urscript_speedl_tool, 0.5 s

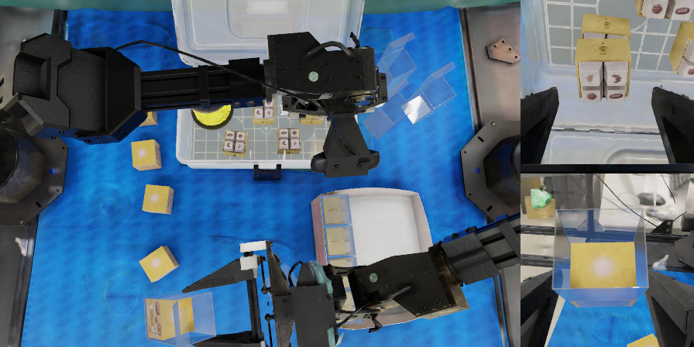R -73 458 -77, -99 1 -12, -12 -1 99, 51. L 103 563 240, -3 97 24, -100 -1 -9, 58. Camera 678, 0 98 20, 100 0 0

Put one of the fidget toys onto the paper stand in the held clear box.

speedl(in_tool([0.002, -0.001, 0.000, 0.00, 0.00, -0.01]), a=5) # right
rq_move(93) # right
speedl(in_tool([0.001, 0.002, 0.060, 0.00, 0.00, 0.00]), a=5) # left
rq_move(24) # left
